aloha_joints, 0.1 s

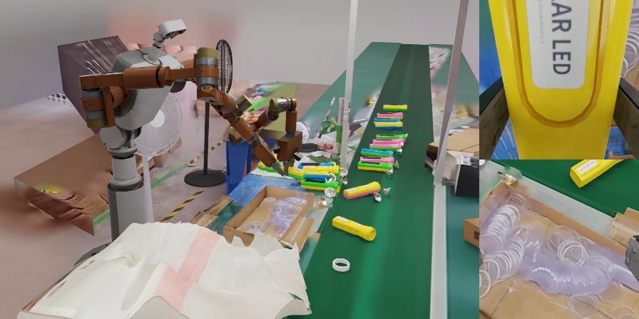R joints 36 73 -18 -96 50 60 88, 541 -50 212, 59 29 -75, 44 -90 0, 72. L joints 1 102 -69 -66 -20 122 -40, 535 120 142, -1 0 -100, -16 -99 0, 45. Camera 966 -1681 861, -32 88 -34, 94 34 0
[0.012, 1.775, -1.208, -1.153, -0.346, 2.126, -0.696, 0.53, 0.637, 1.266, -0.307, -1.681, 0.870, 1.046, 1.544, 0.86]

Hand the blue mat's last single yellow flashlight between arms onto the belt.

[-0.042, 1.765, -1.240, -1.049, -0.329, 2.074, -0.901, 0.33, 0.607, 1.399, -0.244, -1.587, 0.877, 1.106, 1.527, 0.87]
